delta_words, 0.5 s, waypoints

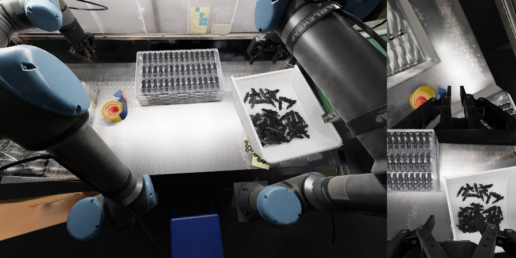R 281 461 459, 0 100 0, 100 0 9, 87. L -463 573 573, -1 100 0, 41 0 91, 22. Camera 772, 3 93 36, 100 -3 0

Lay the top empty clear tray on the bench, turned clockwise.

R right 0 tipaway 0 close 1 L left 187 up 50 near 91 tipaway 1 ccw 50 open 1
